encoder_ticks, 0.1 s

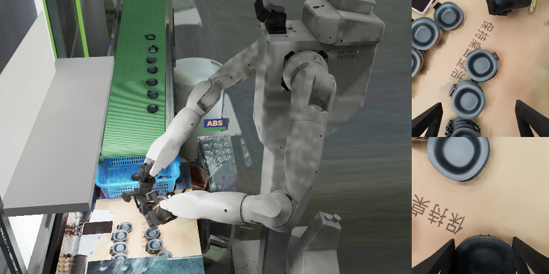R joints -50 -12 89 49 -84 -43 -18, 633 30 50, 21 13 -97, 48 -88 -2, 58. L joints 23 48 -52 -88 22 35 29, 552 204 145, 29 -41 -87, -84 -54 -2, 73. Torso joints -106. Base. Head -6 61. Camera 436 1464 1418, -5 -82 -56, -100 6 0
1479,1915,3062,2603,1093,1561,1842,58,2310,2592,1454,1050,2300,2449,2377,73,-106,0,0,2048,1983,2737

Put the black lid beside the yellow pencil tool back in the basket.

1479,1915,3060,2604,1093,1559,1842,52,2310,2592,1454,1050,2300,2449,2377,74,-106,0,0,2048,1983,2738
